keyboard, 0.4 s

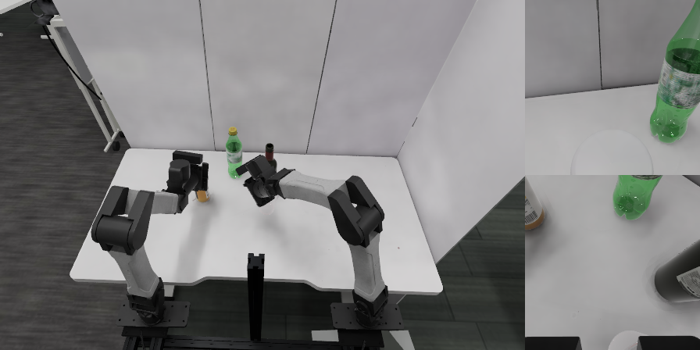R 7 878 650, -29 80 53, 80 -9 59, 8. L -215 860 743, 17 36 92, 98 1 -18, 49. Camera 968, 1 75 66, 100 -2 0

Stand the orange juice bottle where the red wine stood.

R> f1 x8 L> a1 r13 i1 x17
